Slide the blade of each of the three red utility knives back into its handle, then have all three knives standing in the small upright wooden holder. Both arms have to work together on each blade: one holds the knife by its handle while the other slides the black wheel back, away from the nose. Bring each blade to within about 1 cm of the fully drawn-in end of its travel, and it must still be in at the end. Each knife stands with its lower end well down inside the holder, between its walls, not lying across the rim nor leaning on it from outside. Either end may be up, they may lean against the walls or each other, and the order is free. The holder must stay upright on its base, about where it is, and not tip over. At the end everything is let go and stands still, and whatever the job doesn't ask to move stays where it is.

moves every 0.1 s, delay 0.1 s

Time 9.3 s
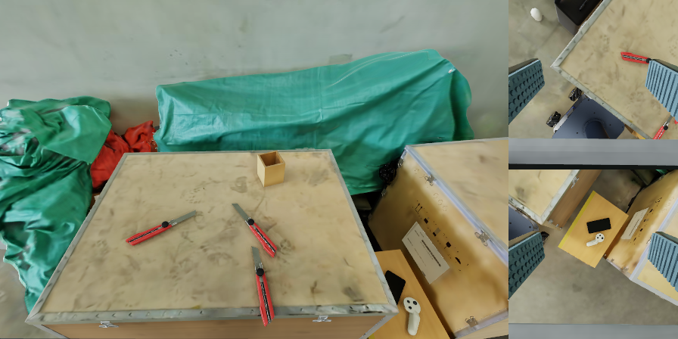C543 R621580311497595531579484559086 L372580313501595531574479564085 E500544

E500510
hold
hold
R492502503500502499500 L509504504498500498500
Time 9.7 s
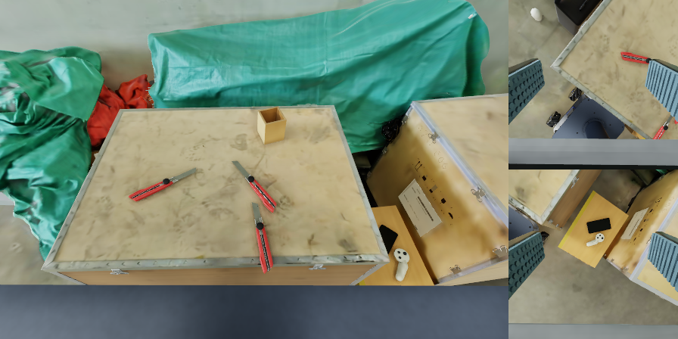C553 R625582306496595531579484559086 L375582306501595531574479564085 E500553

R483503505499504498500 L517507508497500497500
R467508508498506496495 L532513515494500494493
R453512511498508494495 L546518520492499491493
R442518510498508493493 L553521523490499490490
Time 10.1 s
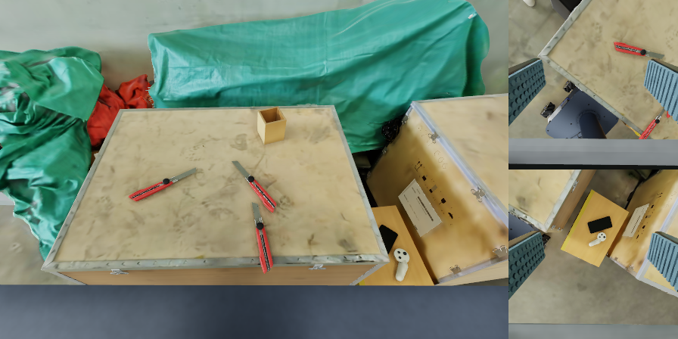C553 R612585310504596529584481550082 L389587312510597523570477567077 E500553

R436523508498508493500 L556522525489499490500
R434530502499506494500 L557523525488498489492
R434535497499506495500 L557523524488497488494
R439539491500505497494 L557523525487496489492
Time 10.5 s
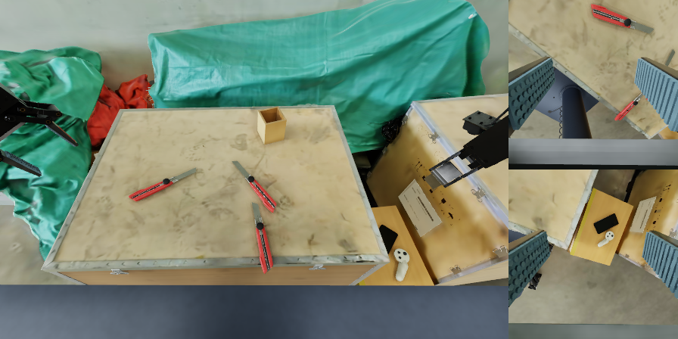C553 R587595311514595526589476539079 L410595322524597509564478573069 E500553

R442542486500503498494 L558523525487496489500
R446542485500503499492 L558523524486495488492
R449541484501503500500 L557522524485493488494
R449539486500503502495 L558522525485492489491
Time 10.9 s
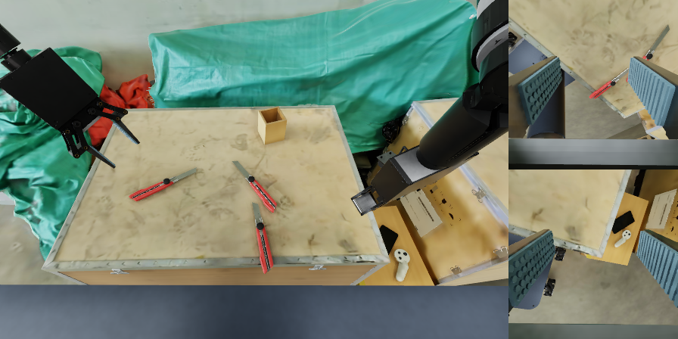C553 R560615305518595526592474530071 L437606335543590490552484584057 E500553

R448537488500502503500 L558523524484492490500
R445535491499502504495 L552520521485493491492
R442533493498501506500 L547518519487493492500
R442533494498502508495 L531512512491495495500
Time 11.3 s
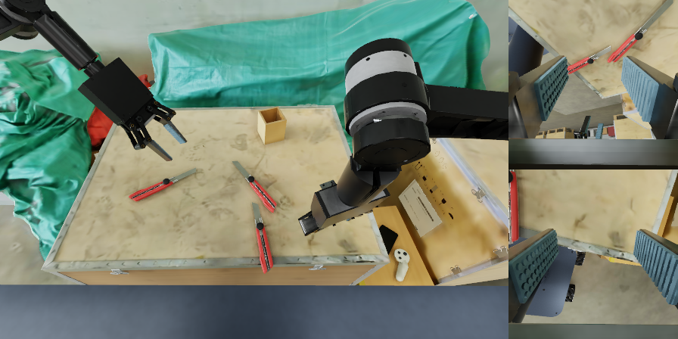C553 R539628302514596525594480527066 L457613344555581479541496591048 E500553

R443534495497502509500 L517506506495498497500
R448535495496502509495 L508502502
R453535495496503509500 L502501500
R467527496497502507500
